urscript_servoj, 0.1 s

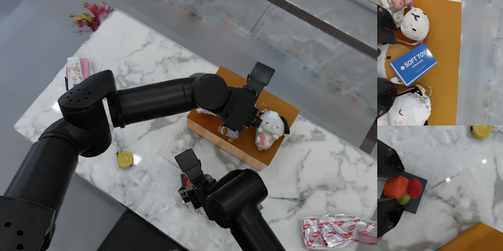R joints -35 -6 68 -90 -49 77 -19, 293 111 71, 12 28 -95, 89 -45 -2, 29. L joints -56 26 -66 -74 117 39 66, 531 104 172, 30 2 -95, 6 -100 0, 52. Camera 185 57 1122, 24 16 -96, 55 -83 0
servoj([-0.6140, -0.1042, 1.1805, -1.5648, -0.8547, 1.3384, -0.3331]) # right
rq_move(165) # right
servoj([-0.9825, 0.4584, -1.1483, -1.2937, 2.0378, 0.6772, 1.1599]) # left
rq_move(94) # left

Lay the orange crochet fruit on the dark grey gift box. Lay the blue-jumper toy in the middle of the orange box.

servoj([-0.6049, -0.1063, 1.1792, -1.5353, -0.8809, 1.2981, -0.3800]) # right
rq_move(255) # right
servoj([-0.9742, 0.4341, -1.1645, -1.2469, 2.0041, 0.6612, 1.1203]) # left
rq_move(219) # left
